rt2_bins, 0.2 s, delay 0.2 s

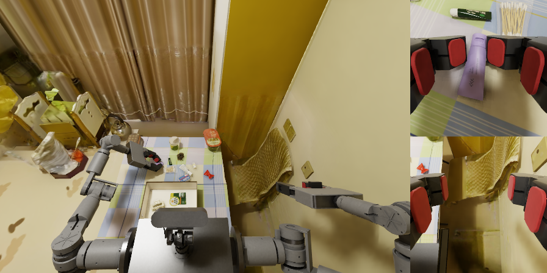R 263 -499 905, 58 1 -81, 0 -100 -1, 106. L 651 245 496, 19 -55 -81, -95 -30 -2, 11. Camera -122 -49 1695, 66 -4 -75, -2 -100 3

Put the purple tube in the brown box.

0 128 128 128 128 128 128 0 111 124 162 131 130 122 251
